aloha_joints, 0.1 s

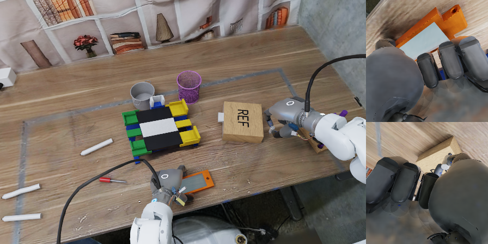R joints -94 -59 18 -138 -43 -17 39, 429 -307 123, 7 -1 -100, -99 12 -7, 10, tips -31 -159 223, -28 -176 224, -10 -145 131, 11 -149 125, 27 -153 115. L joints 75 27 37 -129 78 28 -35, 363 -10 10, 2 -34 -94, 100 6 0, 56, tips -35 133 238, -35 201 238, -4 146 139, 19 148 135, 33 153 123. Camera 48 86 875, 53 -15 -83, -27 -96 0
[1.314, 0.469, 0.643, -2.248, 1.361, 0.492, -0.602, 0.60, -0.035, 0.133, 0.238, -0.035, 0.201, 0.238, -0.004, 0.146, 0.139, 0.019, 0.148, 0.135, 0.033, 0.153, 0.123, -1.636, -1.022, 0.314, -2.401, -0.745, -0.299, 0.672, 0.11, -0.031, -0.159, 0.223, -0.028, -0.176, 0.224, -0.010, -0.145, 0.131, 0.011, -0.149, 0.125, 0.027, -0.153, 0.115]

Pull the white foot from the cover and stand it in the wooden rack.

[1.314, 0.469, 0.643, -2.248, 1.361, 0.492, -0.602, 0.14, -0.035, 0.133, 0.238, -0.035, 0.201, 0.238, -0.004, 0.146, 0.139, 0.019, 0.148, 0.135, 0.033, 0.153, 0.123, -1.647, -0.989, 0.327, -2.389, -0.762, -0.371, 0.691, 0.00, -0.031, -0.159, 0.223, -0.028, -0.176, 0.224, -0.010, -0.145, 0.131, 0.011, -0.149, 0.125, 0.027, -0.153, 0.115]
